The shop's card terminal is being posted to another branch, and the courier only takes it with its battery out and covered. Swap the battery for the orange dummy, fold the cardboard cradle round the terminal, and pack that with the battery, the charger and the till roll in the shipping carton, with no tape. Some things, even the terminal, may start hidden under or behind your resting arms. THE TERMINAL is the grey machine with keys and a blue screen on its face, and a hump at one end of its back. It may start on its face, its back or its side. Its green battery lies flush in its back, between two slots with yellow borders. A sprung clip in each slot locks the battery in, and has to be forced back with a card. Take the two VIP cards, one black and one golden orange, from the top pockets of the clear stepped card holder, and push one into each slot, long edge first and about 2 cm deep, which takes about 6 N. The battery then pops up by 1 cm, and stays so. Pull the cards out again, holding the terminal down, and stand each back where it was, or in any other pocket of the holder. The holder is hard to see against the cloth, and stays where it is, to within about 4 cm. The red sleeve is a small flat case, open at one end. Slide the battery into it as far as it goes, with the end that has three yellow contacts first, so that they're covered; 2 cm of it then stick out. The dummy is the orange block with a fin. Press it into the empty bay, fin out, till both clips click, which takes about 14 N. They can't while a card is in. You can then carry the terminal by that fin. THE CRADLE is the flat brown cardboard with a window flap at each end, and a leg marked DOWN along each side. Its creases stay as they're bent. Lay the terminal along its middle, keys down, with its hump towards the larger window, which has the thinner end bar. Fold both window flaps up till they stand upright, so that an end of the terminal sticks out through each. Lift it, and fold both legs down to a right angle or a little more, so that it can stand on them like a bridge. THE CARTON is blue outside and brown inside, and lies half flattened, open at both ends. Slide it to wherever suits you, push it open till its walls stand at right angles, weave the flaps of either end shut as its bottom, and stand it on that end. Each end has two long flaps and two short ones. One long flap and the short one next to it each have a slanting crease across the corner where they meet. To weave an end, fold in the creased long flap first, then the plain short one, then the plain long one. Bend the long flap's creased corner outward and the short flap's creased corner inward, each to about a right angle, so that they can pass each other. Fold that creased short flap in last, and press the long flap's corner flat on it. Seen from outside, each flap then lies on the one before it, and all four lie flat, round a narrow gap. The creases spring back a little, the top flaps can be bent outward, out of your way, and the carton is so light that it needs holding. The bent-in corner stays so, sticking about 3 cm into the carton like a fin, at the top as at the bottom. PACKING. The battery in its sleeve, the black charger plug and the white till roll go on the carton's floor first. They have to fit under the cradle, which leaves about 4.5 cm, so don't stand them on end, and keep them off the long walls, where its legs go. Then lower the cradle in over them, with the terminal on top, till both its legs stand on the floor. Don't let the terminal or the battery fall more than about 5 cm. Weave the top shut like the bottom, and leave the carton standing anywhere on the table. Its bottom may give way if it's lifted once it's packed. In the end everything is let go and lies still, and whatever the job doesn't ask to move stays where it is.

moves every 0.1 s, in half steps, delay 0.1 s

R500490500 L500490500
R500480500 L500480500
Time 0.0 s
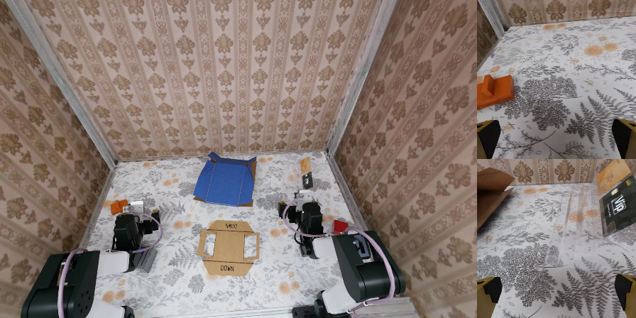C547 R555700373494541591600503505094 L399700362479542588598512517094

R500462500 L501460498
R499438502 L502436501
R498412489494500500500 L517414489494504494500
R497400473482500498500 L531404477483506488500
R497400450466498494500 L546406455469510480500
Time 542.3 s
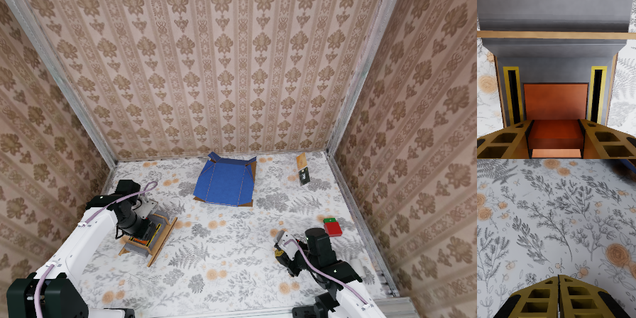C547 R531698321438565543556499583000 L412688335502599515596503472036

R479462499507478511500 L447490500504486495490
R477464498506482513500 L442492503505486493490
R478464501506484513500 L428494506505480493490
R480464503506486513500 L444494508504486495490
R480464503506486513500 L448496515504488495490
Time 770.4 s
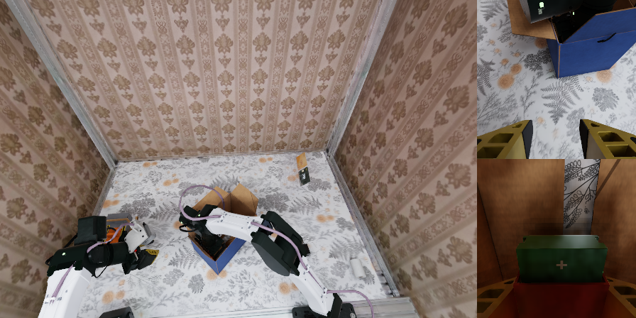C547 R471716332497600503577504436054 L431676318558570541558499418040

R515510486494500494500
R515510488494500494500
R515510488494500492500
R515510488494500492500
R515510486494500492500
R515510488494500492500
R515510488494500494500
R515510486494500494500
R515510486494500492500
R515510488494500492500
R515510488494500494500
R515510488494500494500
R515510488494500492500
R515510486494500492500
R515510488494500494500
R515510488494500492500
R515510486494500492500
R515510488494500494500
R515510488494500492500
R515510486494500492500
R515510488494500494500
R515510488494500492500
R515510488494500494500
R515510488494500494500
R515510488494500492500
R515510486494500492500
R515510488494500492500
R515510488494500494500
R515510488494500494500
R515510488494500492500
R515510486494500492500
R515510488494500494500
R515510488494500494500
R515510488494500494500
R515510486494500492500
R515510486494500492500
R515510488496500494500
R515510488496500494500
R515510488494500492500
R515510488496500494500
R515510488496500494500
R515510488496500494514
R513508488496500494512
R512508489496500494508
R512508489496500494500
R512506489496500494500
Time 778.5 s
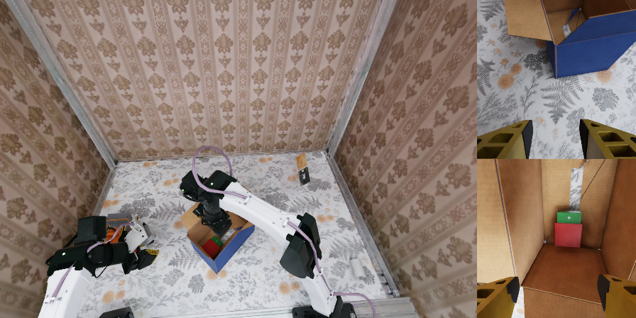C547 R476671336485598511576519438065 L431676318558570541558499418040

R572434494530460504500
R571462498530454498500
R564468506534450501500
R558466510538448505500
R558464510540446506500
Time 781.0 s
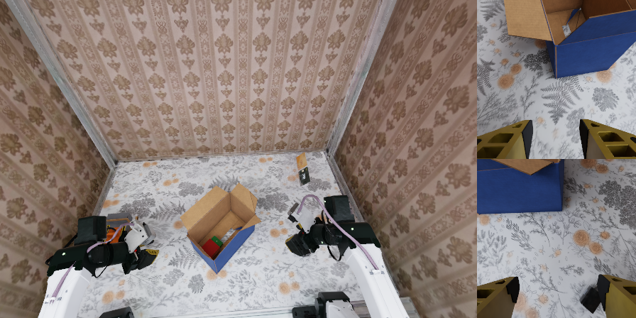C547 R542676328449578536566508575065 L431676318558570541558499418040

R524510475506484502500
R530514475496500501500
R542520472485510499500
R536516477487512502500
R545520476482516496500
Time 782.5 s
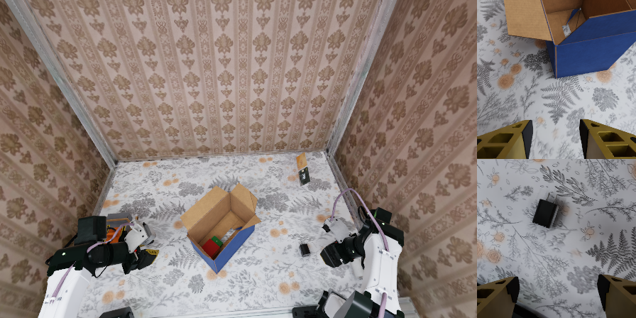C547 R577691319475594524587510549065 L431676318558570541558499418040

R555518488486526491500
R562518492486528486500
R572520494485532482500
R562514499490526486500
R571514498489530483500
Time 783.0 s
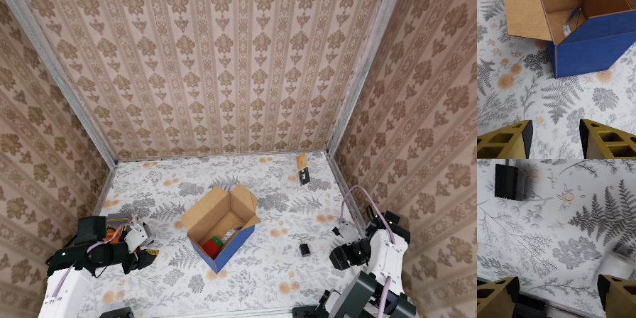C547 R587697315484598513594511532065 L431676318558570541558499418040

R575512499490530481500
R570508501492528482500
R567506503493526483500
R562502505495522483500
R557502506495522483500
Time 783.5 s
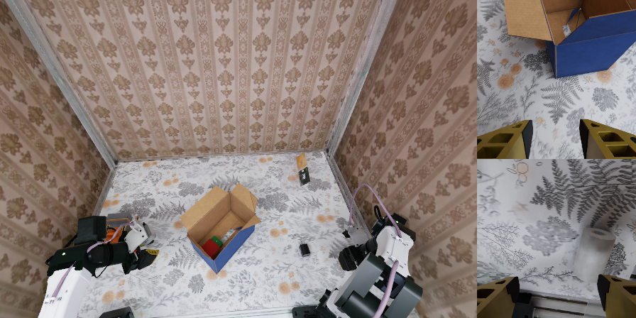C547 R597702312492600503598507516065 L431676318558570541558499418040

R551500505497518484500
R547498506498516487500
R540494508502514488500
R531496509503510491500
R522500510505508493500
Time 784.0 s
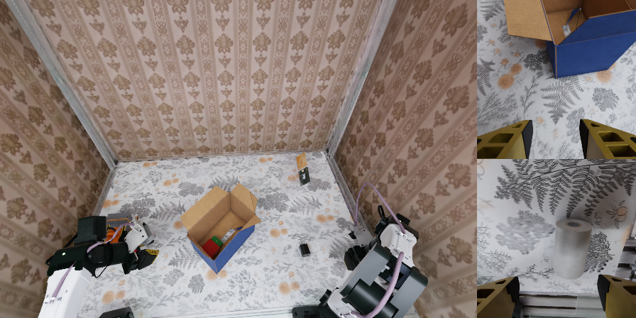C547 R603705312497600498600503507065 L431676318558570541558499418040

R518504510506506494500
R516510510506504496500
R513508507505504498500
R508508503
R504506499
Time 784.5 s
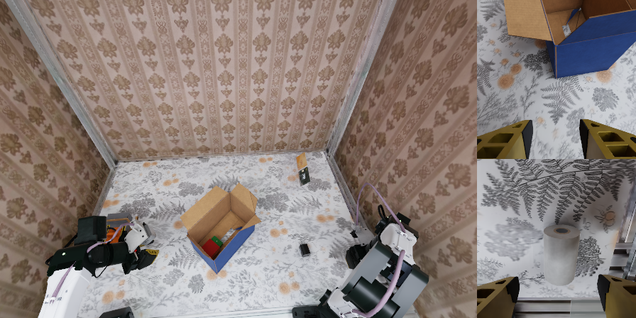C547 R605706313500600499600500506065 L431676318558570541558499418040

R503504499
R501502496
R501502496
R501502496
R501502496
R501502496
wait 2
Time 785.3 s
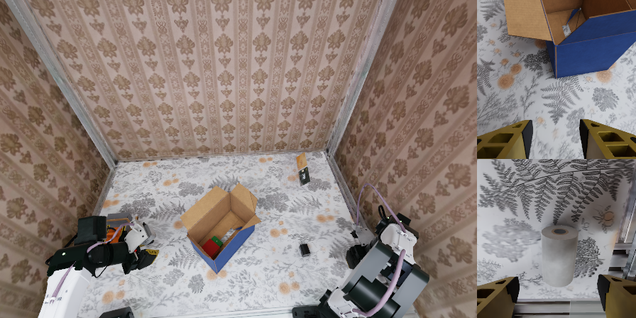C547 R605706313500600499600500506065 L431676318558570541558499418040

hold
hold
hold
R499508502
R501516503503504499500
R501526503
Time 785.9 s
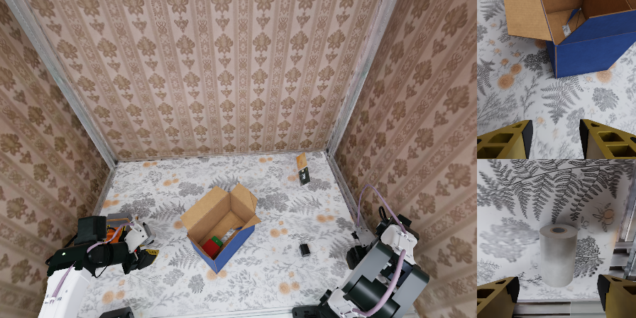C547 R606707312500600499600500505065 L431676318558570541558499418040

R503530503503506499500
R504530506
R504530506
R506528506
R504526506
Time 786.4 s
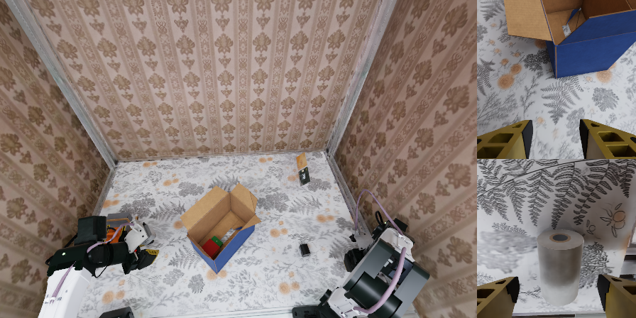C547 R605713312501600499600499503065 L431676318558570541558499418040

R504518506
R504518506
R502518505
R501520504
R499520502
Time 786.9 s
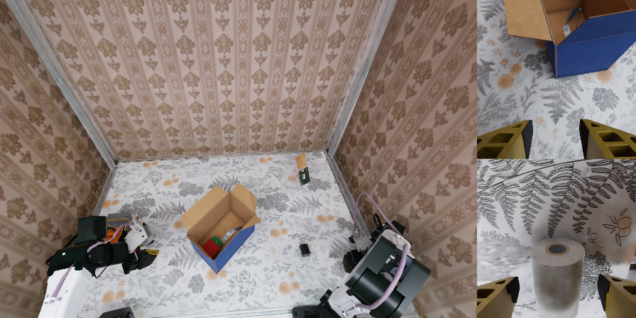C547 R606716312501600500600499502065 L431676318558570541558499418040

R501520504
R501516504
R501512504
R501506504
R499504502
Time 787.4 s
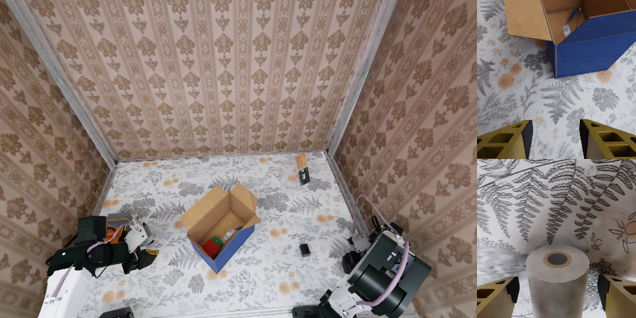C547 R606719312501600500600499502065 L431676318558570541558499418040

R499504502
R497504501
R497504501
R497504501
R497504501
R497504501
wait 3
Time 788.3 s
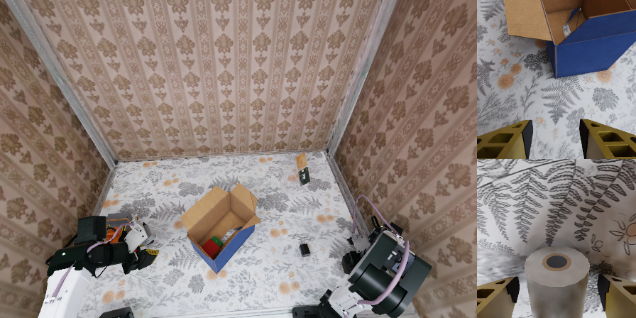C547 R606719312501600500600499502065 L431676318558570541558499418040

R499500502499500502495
R499500502500500500495
R499498502500500500490
R501498503500500500490
R501498503500500500490
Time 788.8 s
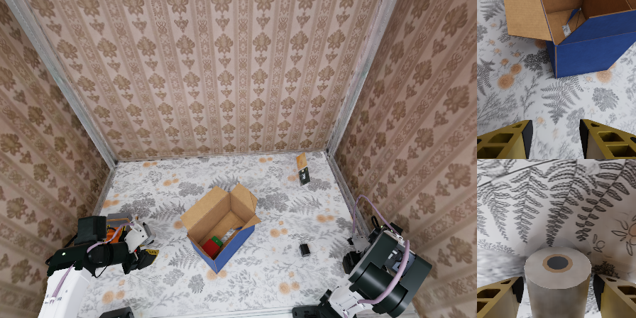C547 R606720312501600499600499501056 L431676318558570541558499418040

R501498503500500500490
R501496503500500500490
R501496503502500501490
R501496503502500501490
R501496503500500500490
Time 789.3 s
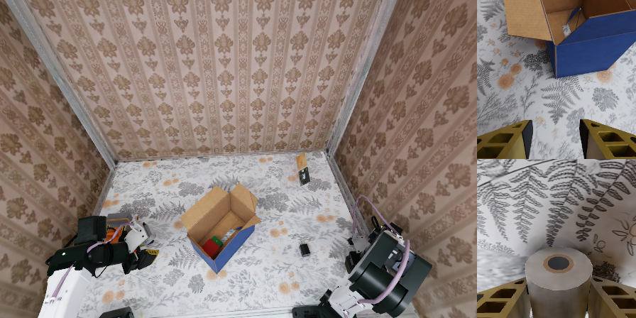C547 R606720312500600499600500501038 L431676318558570541558499418040

R501496504500500500490
R501496504502500501495
R501496503502500501495
R501496503500500500495
R501496504500498500505
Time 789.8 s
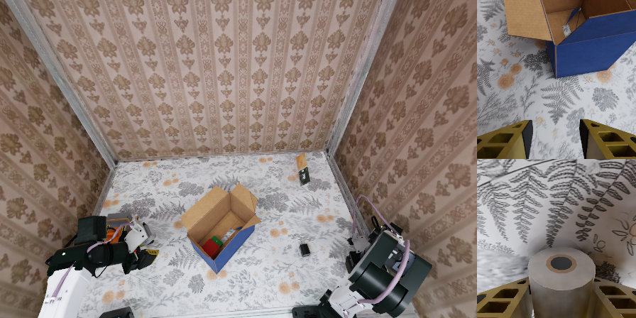C547 R606720312500600499600500501037 L431676318558570541558499418040

R501496504
R501496503
R501496503
R501496503
R501496503
R501496503
R501496503
R501496503
R501496504
R501496503
R501496503
R501486503
R501476503
R501454503
R501434503
R481408506503488499500
R459390507505478498500
R431390509504464499500
